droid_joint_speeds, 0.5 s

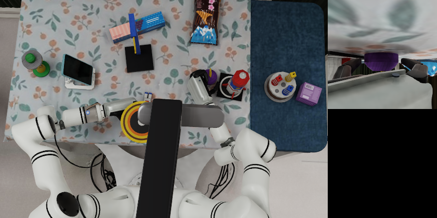R joints 57 -116 -19 -59 -46 79 -85, 485 -163 14, 70 -51 -50, 59 81 0, 67, tips -3 59 131, -2 144 138, -12 91 82, -30 90 78, -49 95 76. L joints -55 -99 33 -50 99 87 -85, 276 64 111, -70 -71 0, 71 -70 0, 19, tips 15 76 132, 18 119 139, 22 87 83, 39 88 76, 57 95 71. Camera 70 -19 1449, 20 1 -98, 5 -100 0

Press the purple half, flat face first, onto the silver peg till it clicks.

[-0.01, 0.00, 0.00, 0.02, 0.00, -0.01, 0.01, 0.89, -0.001, 0.011, 0.000, 0.000, -0.007, 0.000, 0.000, 0.000, 0.000, 0.000, 0.000, 0.000, 0.000, 0.000, 0.000, 0.00, 0.00, 0.00, 0.00, 0.00, 0.00, 0.00, 1.00, 0.000, 0.000, 0.000, 0.000, 0.000, 0.000, 0.000, 0.000, 0.000, 0.000, 0.000, 0.000, 0.000, 0.000, 0.000]
